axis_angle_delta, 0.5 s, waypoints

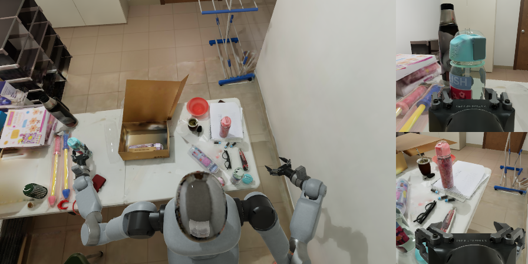R 297 -448 194, 72 33 -61, 42 -91 -1, 102. L 531 755 121, 93 33 -19, 33 -94 -3, 64. Camera -85 7 1404, 45 -3 -89, -8 -100 -1

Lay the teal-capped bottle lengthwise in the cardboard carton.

left position: 1.7 -7.5 6.2; rotation: 0.74 0.38 -0.56 34.2; gripper: 2.3
